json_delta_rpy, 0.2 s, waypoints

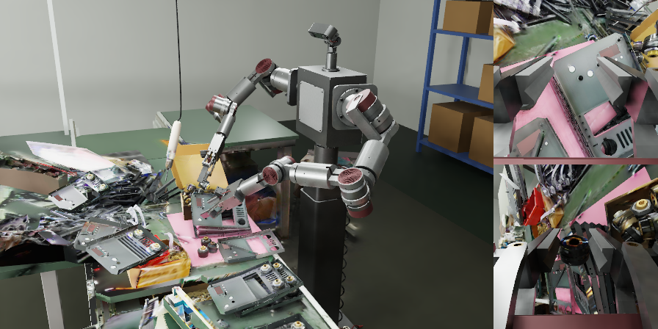R 495 7 159, 56 51 -66, -23 -67 -71, 35. L 521 185 127, 41 -71 -57, -59 -69 42, 48. Camera 938 1738 880, -32 -88 -34, -94 34 0

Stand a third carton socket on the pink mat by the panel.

{"right": {"position": {"x": 6.5, "y": 9.0, "z": 8.5}, "rotation": {"roll": 5.6, "pitch": 5.1, "yaw": -2.3}, "grip": 0.00}, "left": {"position": {"x": -4.6, "y": -5.2, "z": 6.1}, "rotation": {"roll": -6.2, "pitch": -0.2, "yaw": 4.1}, "grip": 0.60}}
